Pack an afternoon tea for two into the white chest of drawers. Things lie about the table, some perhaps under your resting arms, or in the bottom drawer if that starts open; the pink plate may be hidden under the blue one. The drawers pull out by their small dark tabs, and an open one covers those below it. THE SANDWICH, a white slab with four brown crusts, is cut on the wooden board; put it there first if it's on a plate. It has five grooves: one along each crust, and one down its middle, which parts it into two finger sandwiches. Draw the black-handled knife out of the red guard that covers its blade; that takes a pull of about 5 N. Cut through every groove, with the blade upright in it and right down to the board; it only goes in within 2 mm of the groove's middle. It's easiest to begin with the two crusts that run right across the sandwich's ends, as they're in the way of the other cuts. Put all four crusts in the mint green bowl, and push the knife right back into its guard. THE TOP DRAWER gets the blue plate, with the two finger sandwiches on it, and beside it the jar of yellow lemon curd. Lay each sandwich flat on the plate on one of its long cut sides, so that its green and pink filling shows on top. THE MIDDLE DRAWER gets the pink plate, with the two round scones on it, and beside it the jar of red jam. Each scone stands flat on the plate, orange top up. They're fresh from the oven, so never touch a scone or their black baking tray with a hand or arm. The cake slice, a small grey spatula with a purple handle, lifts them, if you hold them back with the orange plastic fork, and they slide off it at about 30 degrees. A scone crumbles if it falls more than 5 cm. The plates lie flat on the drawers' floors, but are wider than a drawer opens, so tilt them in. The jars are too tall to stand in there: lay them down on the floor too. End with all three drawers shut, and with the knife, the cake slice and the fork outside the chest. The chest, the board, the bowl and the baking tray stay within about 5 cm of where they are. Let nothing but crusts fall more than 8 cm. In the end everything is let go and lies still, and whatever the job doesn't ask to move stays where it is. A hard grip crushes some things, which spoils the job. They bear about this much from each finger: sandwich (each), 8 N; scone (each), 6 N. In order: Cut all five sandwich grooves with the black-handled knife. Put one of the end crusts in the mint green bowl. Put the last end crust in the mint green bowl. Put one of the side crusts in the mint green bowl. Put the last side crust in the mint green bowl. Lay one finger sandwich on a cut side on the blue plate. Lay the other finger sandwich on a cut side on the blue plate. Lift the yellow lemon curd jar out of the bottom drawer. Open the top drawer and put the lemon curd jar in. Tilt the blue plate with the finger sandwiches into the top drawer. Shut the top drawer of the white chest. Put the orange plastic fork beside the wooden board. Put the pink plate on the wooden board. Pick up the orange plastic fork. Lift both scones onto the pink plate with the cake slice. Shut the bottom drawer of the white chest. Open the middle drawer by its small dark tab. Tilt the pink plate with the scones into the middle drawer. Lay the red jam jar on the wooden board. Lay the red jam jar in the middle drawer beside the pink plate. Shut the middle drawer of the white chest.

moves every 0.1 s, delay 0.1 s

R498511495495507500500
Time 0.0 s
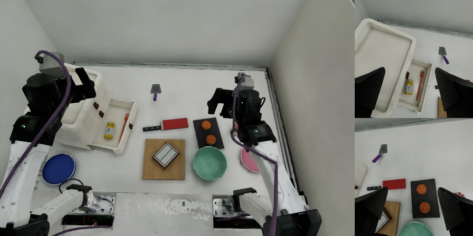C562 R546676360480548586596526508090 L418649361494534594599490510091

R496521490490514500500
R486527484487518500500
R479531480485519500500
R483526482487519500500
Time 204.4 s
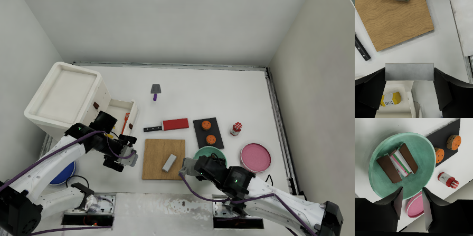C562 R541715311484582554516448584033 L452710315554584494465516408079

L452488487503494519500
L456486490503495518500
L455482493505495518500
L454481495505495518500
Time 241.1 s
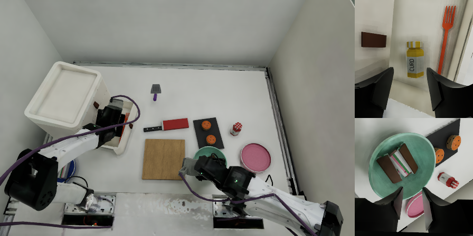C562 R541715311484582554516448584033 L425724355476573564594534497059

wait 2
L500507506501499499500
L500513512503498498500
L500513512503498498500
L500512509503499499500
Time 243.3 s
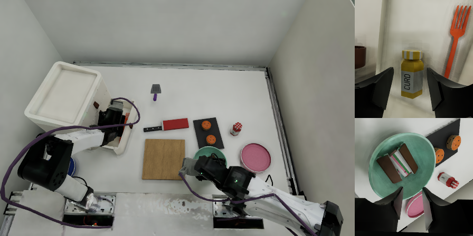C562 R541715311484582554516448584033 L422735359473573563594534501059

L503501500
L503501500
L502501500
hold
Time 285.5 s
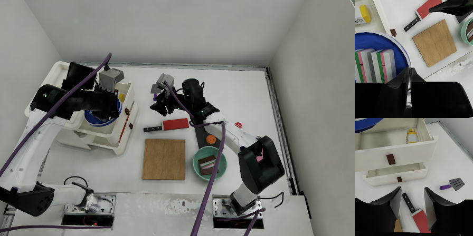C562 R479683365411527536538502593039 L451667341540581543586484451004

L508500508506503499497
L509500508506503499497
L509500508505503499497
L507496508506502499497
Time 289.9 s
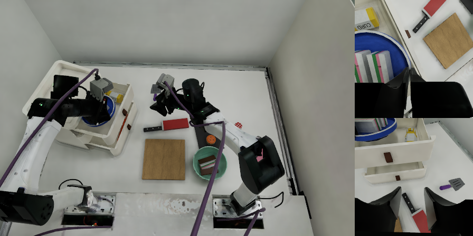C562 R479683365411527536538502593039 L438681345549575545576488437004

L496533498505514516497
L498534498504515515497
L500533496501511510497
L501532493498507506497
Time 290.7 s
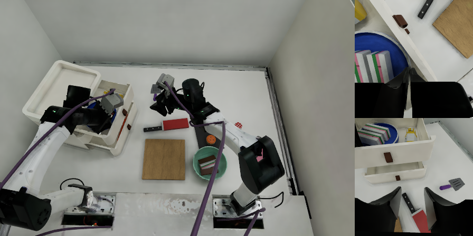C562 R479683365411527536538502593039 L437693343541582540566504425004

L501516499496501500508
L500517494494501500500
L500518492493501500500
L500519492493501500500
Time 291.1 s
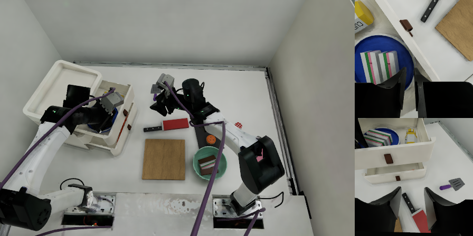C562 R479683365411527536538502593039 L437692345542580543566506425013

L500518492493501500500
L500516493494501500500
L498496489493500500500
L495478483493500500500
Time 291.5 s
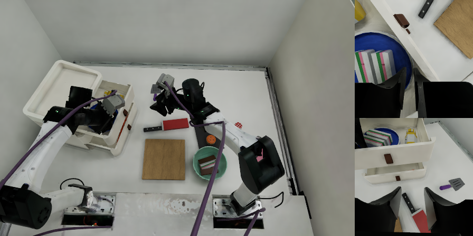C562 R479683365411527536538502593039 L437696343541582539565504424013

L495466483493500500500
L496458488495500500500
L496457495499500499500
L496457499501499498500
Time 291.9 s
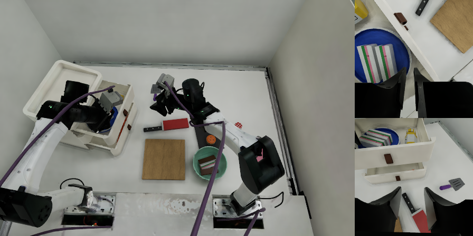C562 R479683365411527536538502593039 L437689341541584537565502424013

L497468498
L498479497
L499491495
L499495495
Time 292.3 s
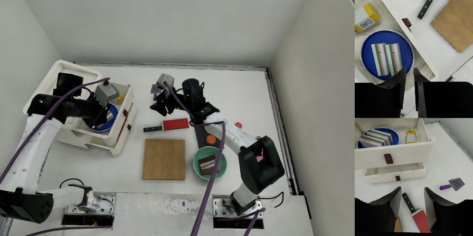C562 R479683365411527536538502593039 L436680342541583538565503424013

L499494497
L499493498
L500493499
L501494500
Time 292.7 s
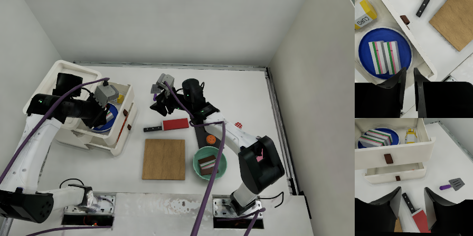C562 R479683365411527536538502593039 L436680341541583537565502424013

L501497500
hold
hold
hold
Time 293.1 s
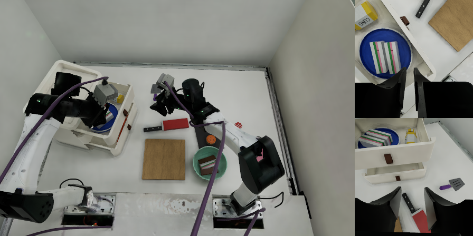C562 R479683365411527536538502593039 L436679341542583537565501424013

hold
R487499502503498506493 L492497497502497499500
R475499503506495511493 L485494494504494497500
R463504501508492516481 L471492492506489495500
R455517496507490518485 L462492489506485494500
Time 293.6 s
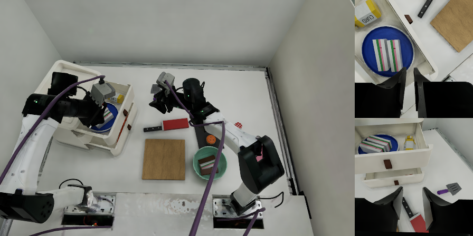C562 R478680366410523537538500592033 L434678341542582539567501426013

R461523490503490514489 L470498490504488495500
R461524489502490513488 L477502492502491497500
R461518491502490512489 L483507493500493497500
R465514493503492511493 L486507494500495498500
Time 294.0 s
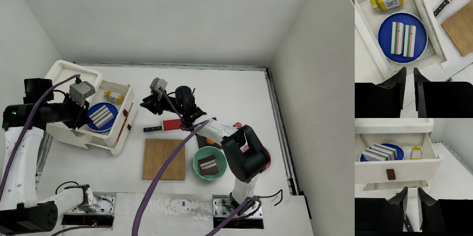C562 R466686366405507532532499595011 L422674339538577551579502439013

R461520496499493506500 L490506494500496499500
R459517499498495503500 L499505495
R459509503499497502500 L503507498499501499500
R463511503498498500500 L502509501497501499500
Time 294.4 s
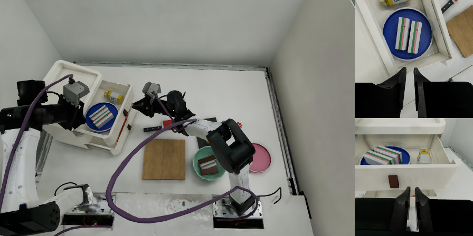C562 R456691366403502526526501597006 L419674339536576554582502443013

R463515505496500498500 L502509501497501499500
R461517508495501497500 L501509501
R456520509495501496500 L502507500
R452523507494501496500 L502505499
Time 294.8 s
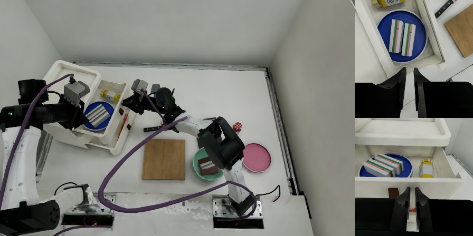C562 R445689368403500524524499597006 L419675339536577553582501443013

R452525507494501495500 L502505499
R451526507494501495500 L502505499
R453526506494500495500 L502505499
R455525505495500495500 L501505499
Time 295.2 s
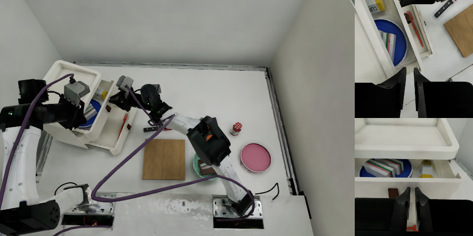C562 R431689372403499524524500597006 L419675339536577552582501442013

R463525503495500495500 L501504499
R470524501495500496500 L500502500
R475521500496500497500
R475517500498500498500
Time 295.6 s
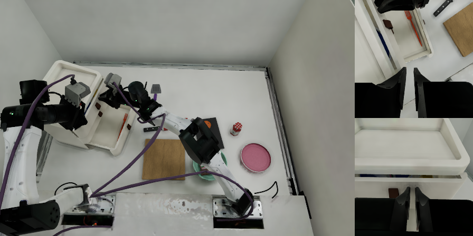C562 R421689374403499524524500597006 L419676339537578551582500442013

R481517499
R486518497498500498500
R493514494498500498500
R494507493
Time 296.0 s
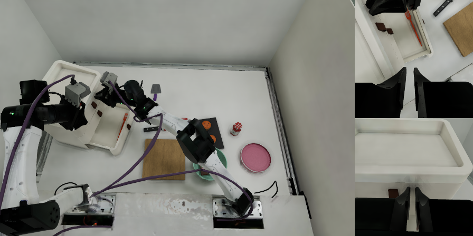C562 R417688375403498524524500597006 L419676339537578551581500442013

R504499491500499500500
R512493489501499501500
R518489488502499502500
R518477490504499505500
R517469492505499506500
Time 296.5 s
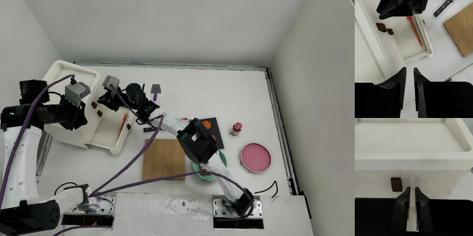C562 R420693373403503524524502597006 L419676339537577552581500442013

R516473495504499505500
R517483497502499503500
R516491498501499501500
R514496498
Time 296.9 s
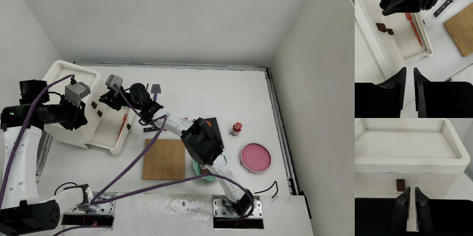C562 R423687371403499524524500597006 L419676339537577552581500442013

R513496497500499500500
R512493496
R512491496500499501500
R510489497
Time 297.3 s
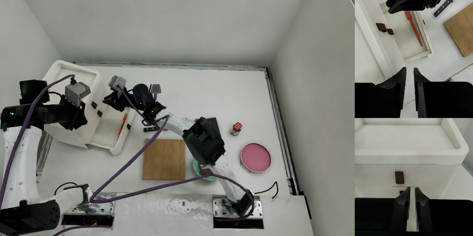C562 R427690371403502525525501597006 L419676339537577552581500442013

R507488497
R505489498
R504491497
R504491497
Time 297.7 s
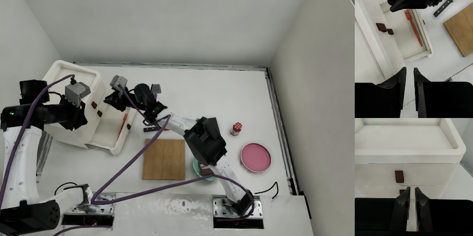C562 R428689371403502525525501597006 L419676339537577552581500442013

R504491497
R504491498
R503492499
R501495500
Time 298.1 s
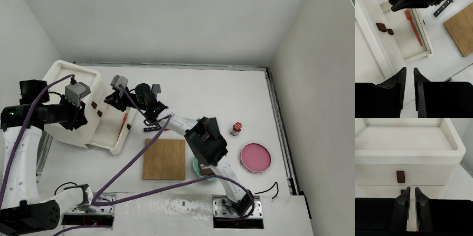C562 R428688371403501524524501597006 L419676339537577552581500442013

hold
R499504499
R499504500
R499504500
R499504500
R499504500
R500504500
R500504500
R500504500
R500504500
R511506501499505498500 L506509504497495500500
R523508503498509496500 L511518509494490500500
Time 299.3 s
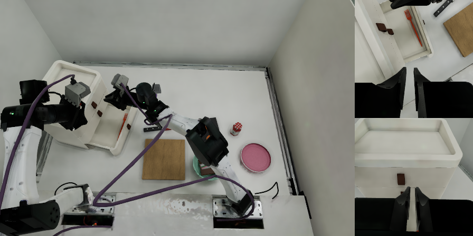C562 R429686371403499524524500597006 L419676339537577552581500442013

R535508502497512494500 L518530511490487500500
R542496505499514495500 L519536512487486501500
R546488507500515496500 L518539514486485502500
R539489508501513496500 L511532513488486502500
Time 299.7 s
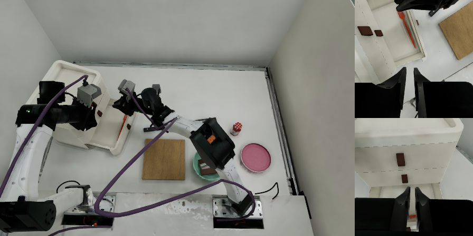C562 R438692368405508530530505595006 L426684341536582545583493445013

R539496508499513495500 L510532515489486503500
R541505506498513493500 L509534517489486503500
R548513504496514491500 L512540518487487503500
R539510505497512492500 L509533515490489503500
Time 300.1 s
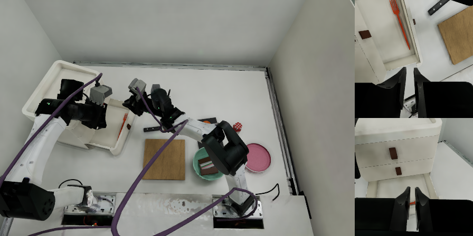C562 R450691368409512539540506591006 L432694344533587537587487453013

R539505506498512493500 L505530519491489503505
R540505505498512493500 L502527523492489503505
R548511502496513491500 L503532529490489503500
R539509504497511492500 L502524525492491503500
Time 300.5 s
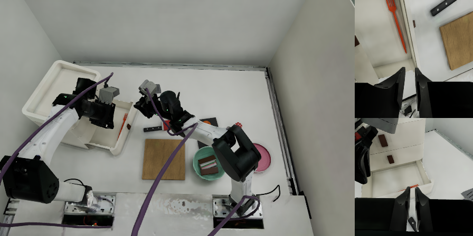C562 R461692367414519547549507587006 L435706348530591527590482461017

R540508504497512492500 L500517526496492503500
R541510503497512492500 L497512525499492502500
R549516500495513490500 L496516526499493503500
R540512502496510492500 L495514522498493503500
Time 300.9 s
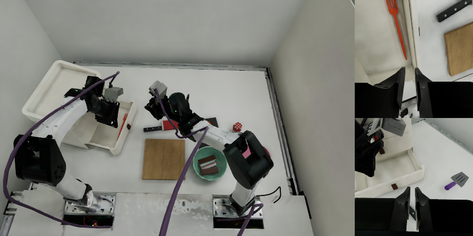C562 R471693367419524554557507582006 L436713352528593521592479467017

R540510503497510492500 L495514516499495503500
R541512502496510492500 L494512513500495503500
R549517499494512490500 L494514512501496503500
R540514500495510491500 L493513509500496503500
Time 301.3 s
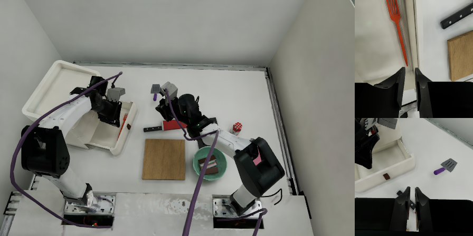C562 R483694366425530560564508576006 L436718355528594519593478469017

R540512499495510492505 L493516506499496503500
R542514498495510491505 L492517503499496503500
R550519496493512490500 L492520502498496503500
R541516497494510491500 L491517502498496503500
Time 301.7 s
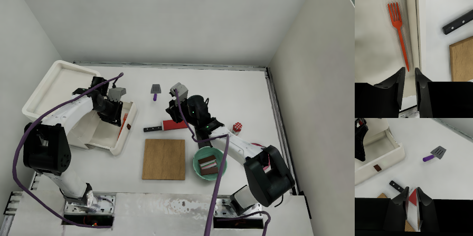C562 R496696365434537565572508569011 L437722358528594520593479469017

R540515495494510492500 L491517501498496503500
R541518492493510491500 L491517500498496503500
R549522489492511490500 L491520498497497504500
R540518492493509491500 L491517499497497504500
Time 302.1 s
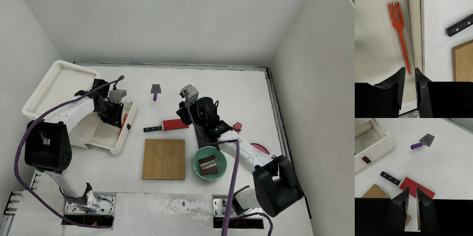C562 R507698363442543569579508561011 L436726358528594520593479469017

R539517490493509492500 L491513499497497503500
R540519487492510492500 L492508500498497503500
R547523483490511491500 L492506500498497503500
R539520486492510492500 L492506499498497503500
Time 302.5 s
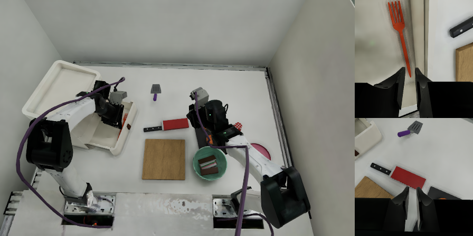C562 R518700360450548572584508554011 L436728358528594519593478470017

R538519484491509492505 L492503499499497503500
R538522481490509492505 L492499500500497503500
R545525477488511491500 L494494501502497502500
R537521481490509492500 L496494501502498502500
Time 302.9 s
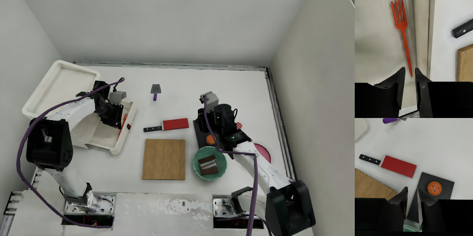C562 R529702355458554573589507545016 L435729358527595518593479471017

R536521479490509492500 L497494501502498502500
R536523476489509492500 L497494501502498502500
R543526472488510492500 L497493501502498501500
R535522477489508493500 L497493501
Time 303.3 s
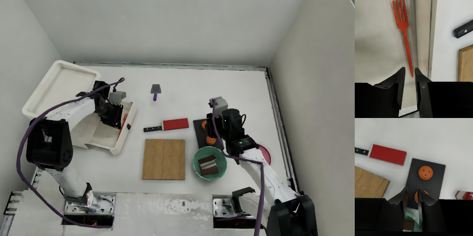C562 R539705350467560573593507537016 L435729358526595518593480471017

R535521476489507493500 L498493501
R534522473488507493500 L498493501
R540525468486508493500 L498494501
R530521473488506494500 L498496501
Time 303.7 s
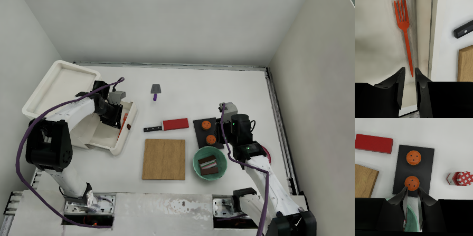C562 R549708344476565572596506527016 L435728358526595520594480472017

R529521471488505494500
R530523469486505495500
R537525464485507495500
R527520471487504496500
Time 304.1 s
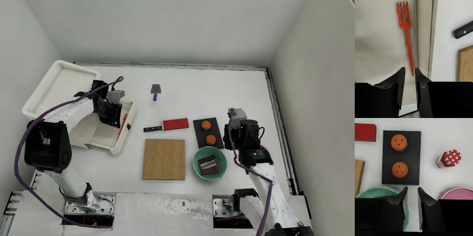C562 R559711337485570570598504517016 L434727358525594521594481472017

R525520470488503497506
R524519471488502497506
R529519470488504497500
R522516474490503498500
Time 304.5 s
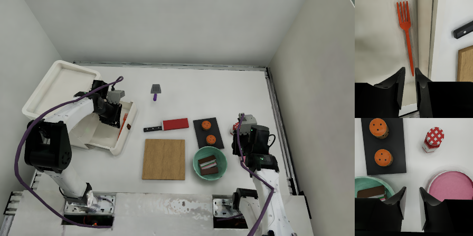C562 R569713331494574566600502507021 L434727358525594521594481472017

R514520479490501499500
R509523483491500500500
R508524486491500501500
R507521488492500501500
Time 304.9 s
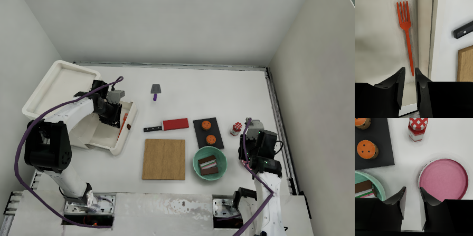C562 R575716326499577564600500501021 L434727358525594521594481472017

R505517491493499501500
R504516493494499501500
R504515494494499501500
R504515495495499500500
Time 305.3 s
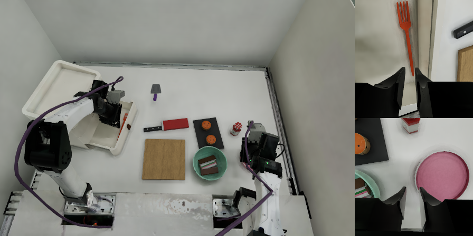C562 R577720324500580561600501499021 L434727358525594521594481472017

R504514496496499500500
R503511498497499500500
R502509498497499500500
R501506500497498500500
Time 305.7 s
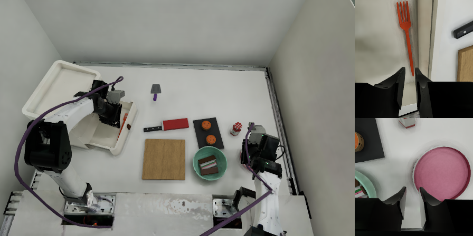C562 R579722322501581559600501497021 L434727358525594521594481472017

R500506499497498501500
R500506499497498501500
R500506499497498501500
R499505499497498500500
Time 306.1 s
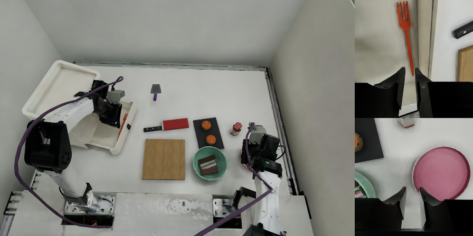C562 R579723322501581558600501497021 L434727358525594521594481472017

R498503500
R499500500
hold
hold
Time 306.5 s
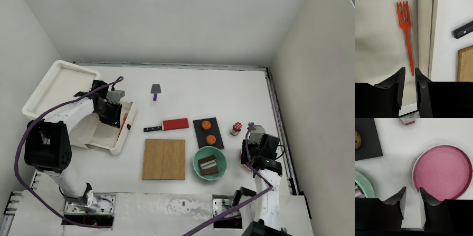C562 R579724322500582557600501498021 L434727358525594521594481472017

L503508504502500499500
L504515509504500499500
L504515510505500499500
L504514509504500499500
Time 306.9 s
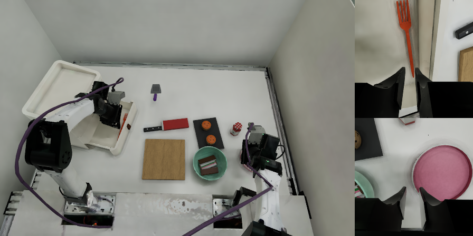C562 R579724322500582557600501498021 L434730358525595521594481472017

L505510507503500499500
L505509507503500499500
L506511506
L506512506
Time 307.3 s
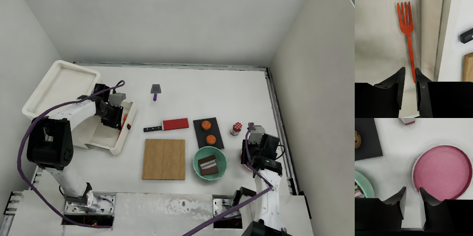C562 R579724322500582557600501498021 L434733359525594521594481472017

L506510506
L506508506503500499500
L505507505502501499500
L505507504
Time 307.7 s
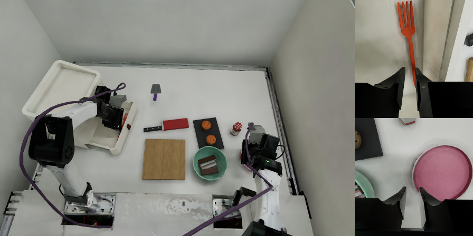C562 R579724322500582557600501498021 L434737359525595521594481473017

L506508502501501500500
L506506502
L506503503
L506503503
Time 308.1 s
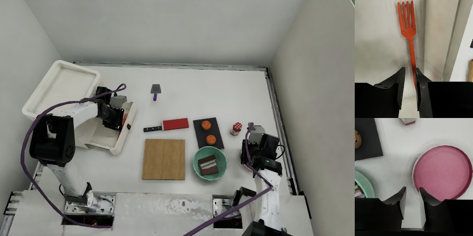C562 R579724322500582557600501498021 L434739359525595520594481473017

L506503503
L506503503
L506503503
L505503502
L503503502
L501502501
hold
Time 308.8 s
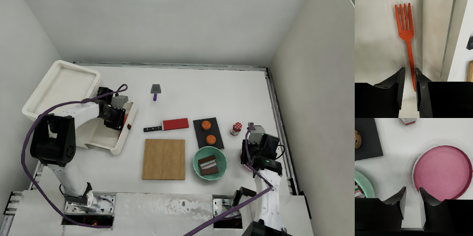C562 R579724322500582557600501498021 L436739359526594521594481472017

L499498501
L499498501
L499498501
L499498501
L499498501
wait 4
L499498501500500500482
L499498500500500500482
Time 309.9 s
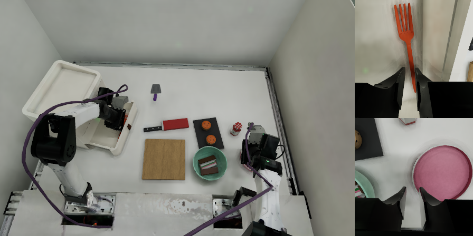C562 R579724322500582557600501498021 L436740359526594521594481472014

L500498500500500500489
L500498500500500500494
L500498500500500500494
L500498500500500500494
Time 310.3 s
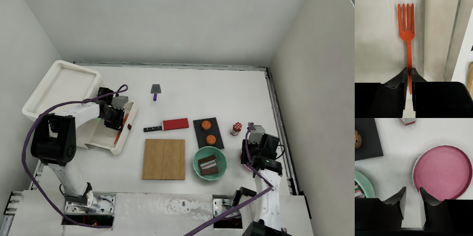C562 R579724322500582557600501498021 L436740359525594521594481472006

L499484498
L498469496
L498461494
L497456497
L499457496
L500462492499499500494
